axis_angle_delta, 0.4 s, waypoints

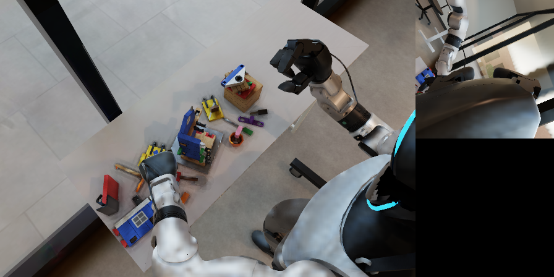R 243 -130 309, 6 99 10, 39 -12 91, 28, tips -20 70 129, -21 103 123, -51 43 53. L 338 102 27, -15 -19 -97, 79 -62 0, 28, tips 20 63 126, 16 94 125, 47 33 51. Camera 134 191 719, 28 -30 -91, -73 -68 0

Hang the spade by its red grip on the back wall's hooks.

right position: 3.1 5.2 -4.0; rotation: -0.93 0.21 0.31 21.1; gripper: 2.7; thumb: 0.0 0.1 0.0; index: 0.0 0.0 0.0
left position: -0.2 0.2 2.5; rotation: -0.98 0.09 0.18 5.4; gripper: 0.4; index: 0.0 0.0 0.0
